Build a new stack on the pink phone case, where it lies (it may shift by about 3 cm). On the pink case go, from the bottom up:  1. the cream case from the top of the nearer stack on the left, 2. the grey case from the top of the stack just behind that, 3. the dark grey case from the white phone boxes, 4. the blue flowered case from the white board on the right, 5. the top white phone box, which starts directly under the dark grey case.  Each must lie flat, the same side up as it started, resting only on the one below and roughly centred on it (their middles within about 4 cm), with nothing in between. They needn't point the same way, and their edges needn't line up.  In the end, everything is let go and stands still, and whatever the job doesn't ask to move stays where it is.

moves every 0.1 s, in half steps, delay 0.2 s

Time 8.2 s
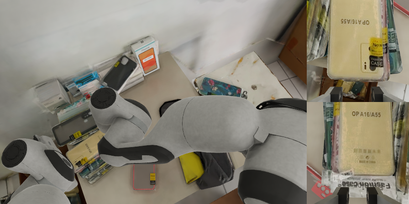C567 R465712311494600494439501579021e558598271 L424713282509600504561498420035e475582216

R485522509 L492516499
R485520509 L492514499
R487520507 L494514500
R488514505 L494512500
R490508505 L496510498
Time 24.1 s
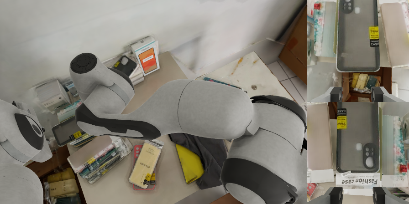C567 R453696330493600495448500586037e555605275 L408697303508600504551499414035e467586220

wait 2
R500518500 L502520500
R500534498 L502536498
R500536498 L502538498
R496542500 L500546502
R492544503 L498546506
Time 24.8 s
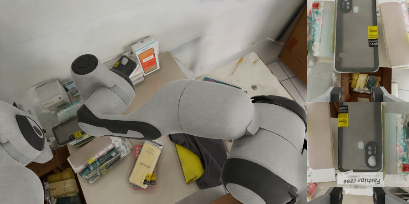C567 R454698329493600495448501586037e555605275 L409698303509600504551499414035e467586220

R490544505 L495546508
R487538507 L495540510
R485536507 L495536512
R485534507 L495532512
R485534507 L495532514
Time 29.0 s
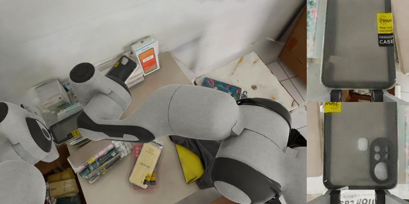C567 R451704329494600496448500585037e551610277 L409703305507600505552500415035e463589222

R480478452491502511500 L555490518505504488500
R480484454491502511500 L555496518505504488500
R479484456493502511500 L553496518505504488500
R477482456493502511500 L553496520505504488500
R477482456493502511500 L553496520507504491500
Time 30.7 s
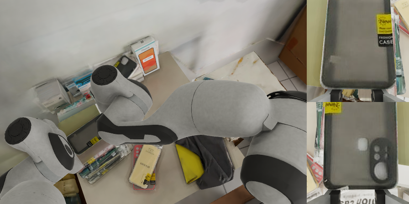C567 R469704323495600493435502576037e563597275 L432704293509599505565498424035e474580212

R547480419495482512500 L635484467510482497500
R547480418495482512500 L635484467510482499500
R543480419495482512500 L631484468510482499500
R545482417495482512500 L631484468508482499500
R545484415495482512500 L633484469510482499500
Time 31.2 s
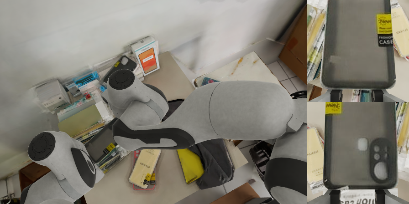C567 R480704319496600492427503568037e569591272 L446704285509599506573497432035e481576205

R543484417495482512500 L627484472510484499500
R543494415495482510500 L626492474510484501500
R543504415497484510500 L626500474510484501500
R539510417497484510500 L620504478510486501500
R533528416497486510500 L612522481510488501500
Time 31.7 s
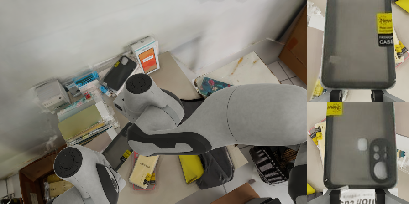C567 R492704314496599490419503558037e575585269 L463706276508599507581497442035e487573198

R529544420497488510500 L603536486510488501500
R520550423497490510500 L593540491510490501500
R514562427497492510500 L584556501508492501500
R505568434497494508500 L574564508508494501500
R499572440495494508500 L565568515508496501500
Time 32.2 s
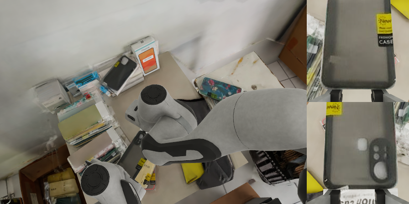C567 R501711310496599490414502551037e577584268 L475712269508599509586498449035e490573199

R492564445496496506500 L554558522508498501500
R486558447496496506500 L544550528508502501500
R480550450498498506500 L535538533506504500500
R478542452500498506500 L529530538508506499500
R478536454500498506500 L525522542508506499500
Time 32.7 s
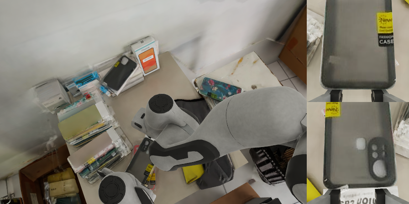C567 R505723307496599488413503549037e575587272 L482724265506599509589499454036e488577211

R476530454500500506500 L525518542508506499500
R476528454 L525516542508506501500
R476528454 L525514540508506501500
R476528454 L525514540508506501500
R476526454 L525512540508506499500
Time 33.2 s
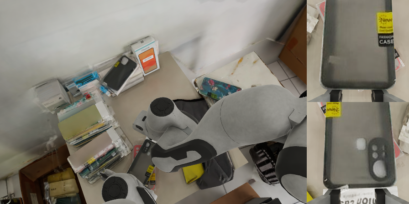C567 R506727307496599488412502548037e573590275 L483729265506599509589498454036e485581218

R474520454 L523508540508506499500
R473514456 L521502542510506499500
R471510456 L521496542510506501500
R471508456 L521494542510506501500
R471506456 L521492542508506501500
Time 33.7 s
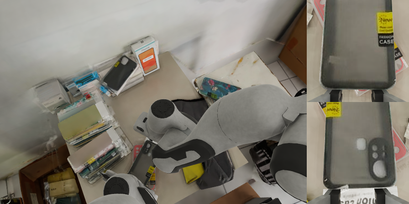C567 R506730307496599488412502548037e572591276 L483732264507599509589498454036e483583221

R471506456 L521492542508506501500
R471506456 L521492542508506501500
R471508456 L521492542508506501500
R468518449 L519498534508506501500
R464530443 L518504528508506501500
R472530452 L513508517508506501500
R479526464498502502500 L509508509506504500500
R490516479 L502506498504502500500
R498508498500504500500 L495502488502500502500
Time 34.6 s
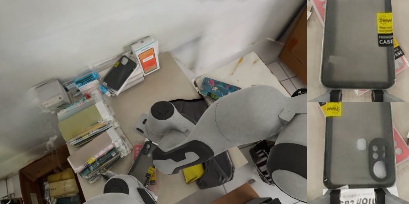C567 R506732306496599488412502547037e572592276 L483733264507599509589498455036e481583222

R504504506 L489498481
R509502515 L486496473
R513490517 L483484466
R514476519 L479472462
R514448523500508500500 L474442474500504504500
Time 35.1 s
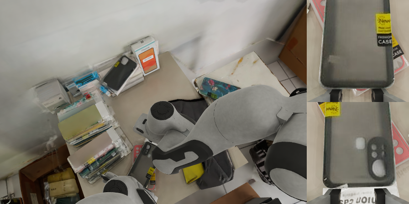C567 R506732306496599488412502547037e571592277 L483733263509599509589496455036e479584221

R512418523500512500500 L473412488500506506500
R509404537498526500485 L466398517500512506487
R508398549498540500485 L462392543501514508487
R505404559498552500500 L465398561503514508500
R503414562498556502507 L468408572504512506507
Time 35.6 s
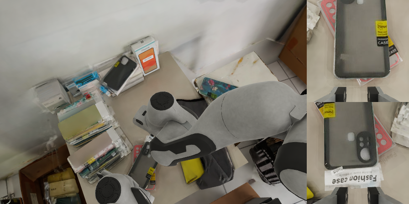C567 R505724312495599488415502553019e575590275 L480726264509599507588495452020e483579213

R503424564496558502500 L467422580502514502500
R503430564496560502500 L469430584500514502500
R503438564496558502500 L469440584500514500500
R501444562496558502500 L469448584500512500500
R503458542496544502500 L477464560500510500500
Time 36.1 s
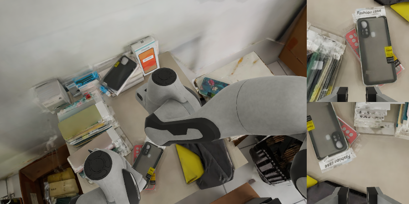C567 R504709327492599490439502580022e578586272 L474709281507599507582498443022e488574202

R501464542496544502500 L475476562500510500500
R498470546496548502500 L472484568500512500500
R499478534496538504500 L478496554498510500500
R495484542496542504500 L473500566498512500500
R492492548494546504500 L470506574498514500500
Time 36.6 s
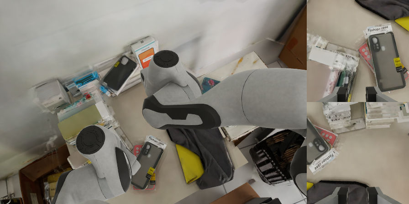C567 R503702337489599493463503593022e579586273 L470701293507599508579499439022e487575204

R487498559494554504500 L467506588500516500500
R483502567494558504500 L464506595500518498500
R480504571494558504500 L464506599498520498500
R478506570494558505500 L464508601498522498500
R478504570494558505500 L464506603498522500500
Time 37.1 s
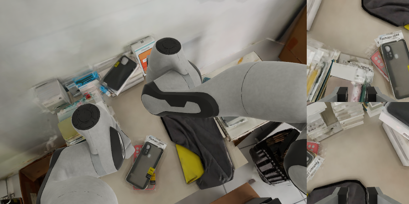C567 R502700348487599496492503600022e578588275 L466700307507600507575500433022e482579213

R478502570494558505500 L464506603500520500500
R478500572494560505500 L466506604500520500500
R478500572496560506500 L466506602500520500500
R478500572496558506500 L468506602500522500500
R476500572496558506500 L468506604500522500500
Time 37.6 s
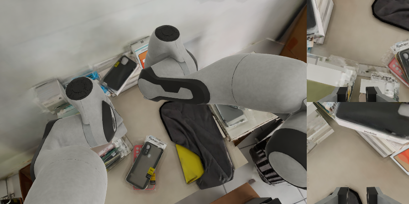C567 R500699361484599499527505596022e574594280 L460699324507600506568500426022e477586224

R476500572494558505500 L469506606500522500500
R476500574496558506500 L471506608500522500500
R482500555496542506500 L479506581500518500500
R482502551496540506500 L482508575500516500500
R482500547496538506500 L485506567500516500500
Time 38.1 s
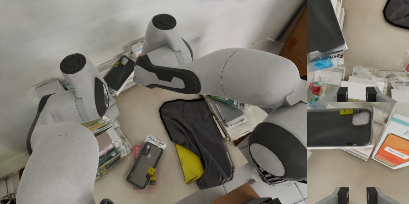C567 R497699374483599504557506582022e570600284 L454699341508600505561500420022e473595233

R484498547498538506500 L485504565500516500500
R485498535498528506500 L490502551500514500500
R487500531498524506500 L490502545500514502500
R488500527498522506500 L493504540500512502500
R490498525498522506500 L493502538500512502500
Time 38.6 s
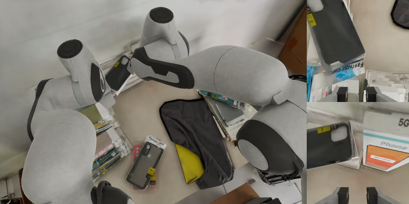C567 R495699381483598506570508571022e568604287 L452699350508600505557499418022e471602239

R490498523498520506500 L495502536500512500500
R492498521498518504500 L495502532500512500500
R492498519498518504500 L496504530500512500500
R492498519498518504500 L496504530500512502500
R492498519498518506500 L496504530502512502500
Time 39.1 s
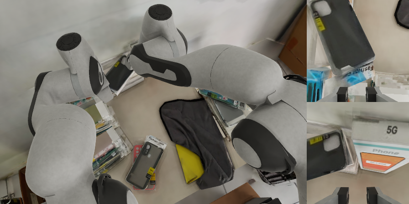C567 R495699384483598507577508564022e566607288 L450699355508600504555499416022e470607243

R493498515498514506500 L498504524502510502500
R495500512498510504500 L501504516502510500500
R495500508498508504500 L503502510500508500500
R496500506498506504500 L503502508500508500500
R496498504500506504500 L504500506500508500500
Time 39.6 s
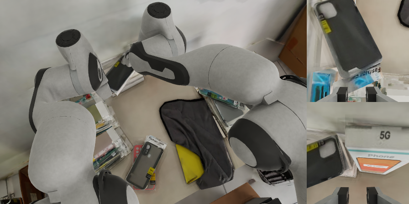C567 R494698386483598508580509560022e566608289 L450699358508600505554500416022e470609244

R498498504500506504500 L504500506500508500500
R498498504 L504502506500506500500
R498498504 L504502504
L504502504
hold
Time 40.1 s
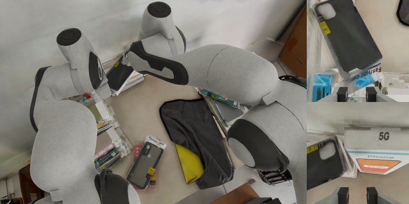C567 R494698386482598508581510558022e565609289 L450699358507600504551500414022e470610245

hold
hold
hold
hold
hold
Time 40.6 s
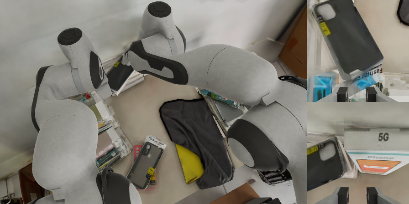C567 R494698386482598508581510558022e565609289 L450699359508600504551500414022e470611245

hold
R501512510500506506500 L495510494506502504511
R502524520499514512500 L489522491513504509511
R506538531499520516500 L483538487519506512507
R509548539499522518500 L482548478521506514500
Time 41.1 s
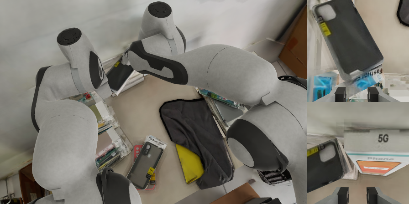C567 R493699387480598509582512556022e565610289 L449700359507600506550501414033e470611245

R508538531499516512500 L488536473515506513500
R502536522499510510500 L494532473509504511500
R497530512499506508500 L498524476505504508500
R494528505498502506500 L500520480503504508500
R496524502 L499520484503502508500
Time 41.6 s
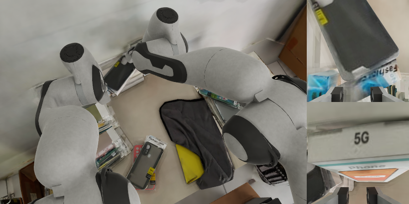C567 R495706392475596511586517548022e565614292 L447708359504599514549511413033e470611245

R496522502 L499520486504502506500
R498518504 L499522488502502506500
R498516504 L499524490502502506500
R498516504 L501524492502502506500
R498514502 L500522494504502506500
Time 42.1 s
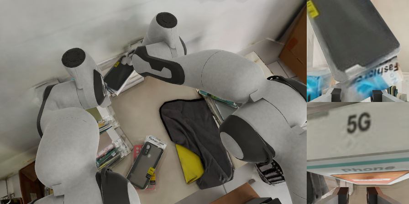C567 R494712392475596511587517547022e564617293 L447711357503599515548511413033e470611245

R500512502 L500518494504502506500
R500506502 L500512494504502506500
L500508494504502506500
L500504494504502506500
R498496502 L500504494502502506500
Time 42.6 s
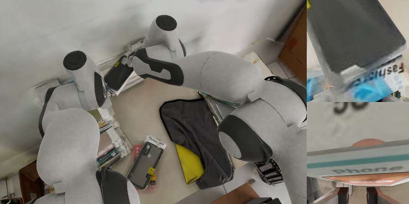C567 R494714392475596511587517547022e564619294 L447714357503599515549511413033e469612246

L501502492
L503500492
L502498494
L502494496
L502492496
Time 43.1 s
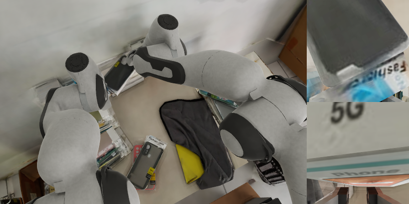C567 R494714393473596511587520546022e565619295 L447716357501599516546513412033e469612246

L502492498
L502494498
hold
hold
hold
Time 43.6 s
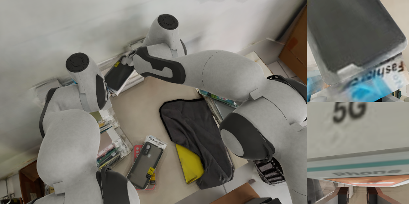C567 R494714393473596510586520547022e565619295 L447715357501599516547514413033e469612246

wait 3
R496500498 L502502502
R492502495 L508504505
R485502489 L515504511
R477502484 L521504516
R469500481 L526504520
R468500479 L530504525
R471500482 L526504524
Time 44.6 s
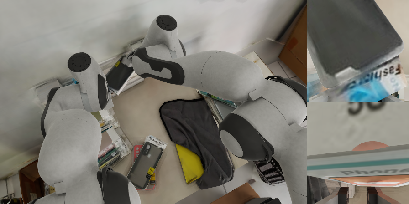C567 R493714391473596510586519548021e564619295 L449715357501599516548513413033e470611246

R471500482 L526504524
R471500482 L526504524
R471500482 L526504524
R476500474 L526504526
R481500466 L524504528
R481500466 L524504528
R485500459 L524504530
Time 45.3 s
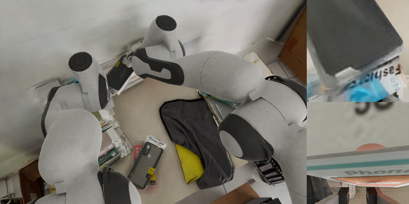C567 R492714392473596511586519548021e564619295 L449714357500599515548513413033e470611246

R488500453 L522504532
R490500449 L521504534
R493500443 L521506536
R495500437 L521506538
R497498434 L519506538
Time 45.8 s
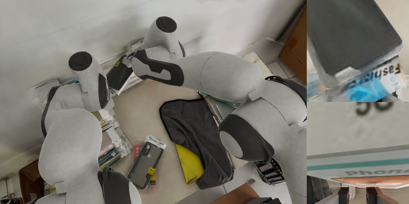C567 R492714392472595513586519548021e564618294 L449714357500599514548512413033e470611246

R495498435 L521506538
R493498441 L521506536
R490498445 L523506534
R488498449 L523506534
R488498451 L523506534
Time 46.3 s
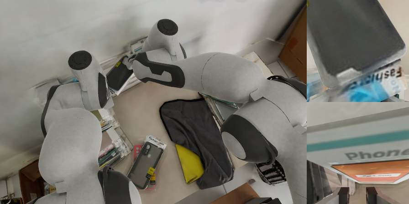C567 R494714389473595513586518548020e565616293 L448714357500599514548512413033e470612246

R488498453 L523506534
R488498453 L523506534
R488498453 L523506534
R486498453 L523506534
R495498465496502500500 L514504523
R502498476498500500500 L507504515
R502498476 L505504514
R505498486 L499502508502502500500
R509498493 L496500502
R512498499 L492500497500500500500
R514498503 L490500495
R511498507500498500500 L490500495
R505498510502496502500 L492502495502502498500
R501498508 L494500496
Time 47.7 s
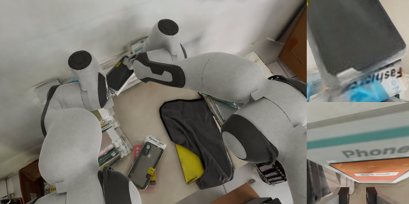C567 R494714390473595513586518548020e565616293 L448714357500599514549512413033e470612246

R495498512502496504500 L496502500
R491498513502494504500 L498502502504504498500
R491498511 L498500504504504498500
R495500510 L498500504504504498500
R498500506 L498500502504504498500
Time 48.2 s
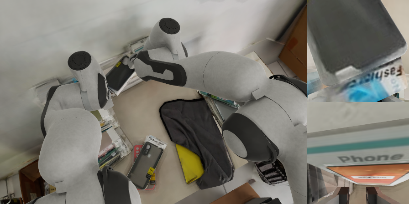C567 R495714391472595513584518551020e565616294 L448715357500599514549512413033e470612246

R498500504 L498500502504504498500
L498500502504504498500
hold
hold
hold
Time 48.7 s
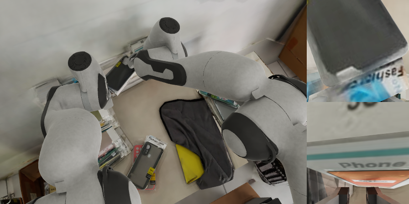C567 R494714392471595513584519551020e565617294 L448715357500599515548513413033e470612246

hold
hold
hold
hold
hold
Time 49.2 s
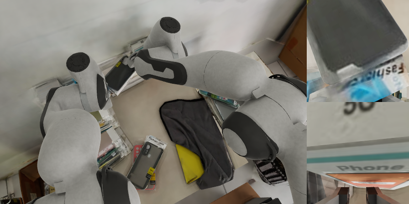C567 R494714392470595513584519551020e566618295 L447715357501599516547513413033e470612246

R496500500 L506502502
R492500501 L510504505
R482500497 L517502509
R477500492 L523502514
R471502488 L529502518
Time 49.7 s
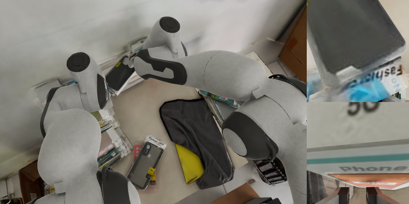C567 R493714392470595513583520552020e566618295 L448715357501599516547513413033e470612246

R465502483 L534502523
R458502477 L542502527
R448502472 L552502532
R450502470 L550502532
R450502470 L550502532
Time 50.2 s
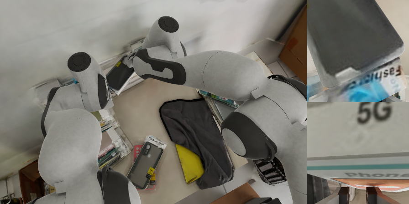C567 R492714393470594513583519552020e565619295 L449715357502599516547513413033e470612246

R450502468 L550502532
R452502468 L550502532
R455502460 L549500534
R460500453498500500500 L547500536
R464500445 L545500540
R467498437498498498500 L545498542
R467498437 L545498542
R469496431 L543498544
R472496427498496498500 L542498546
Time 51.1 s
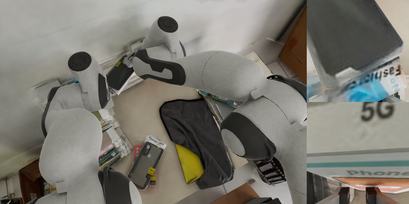C567 R492714393470595514583518553019e565619295 L449714357501599515547513413033e470612246

R474496424 L542500548
R476494422 L544500550
R476494420498494498500 L544500550
R476492420498494498500 L546502550
R474492426498494500500 L548504548
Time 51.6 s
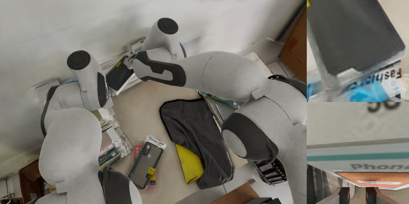C567 R493714390471595514583518553019e565617294 L448714358501599515547513413033e470612246

R471492431 L548504546
R469492435 L551506542
R467492439 L551506540
R467492441 L551506540
R466492443 L551504540
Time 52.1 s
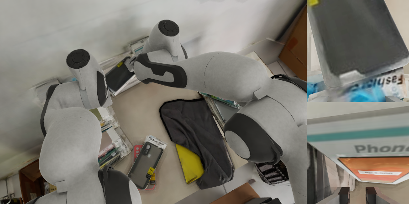C567 R494714388472595513582517554019e566615293 L448713359501599516547513413033e470613247

R466492443 L551504540
R464492443 L551504540
R469492439 L551508540
R471492433 L551512540
R471492431 L551514540
R471492433 L551512540
R469490435 L551510540
R469490439 L551508540
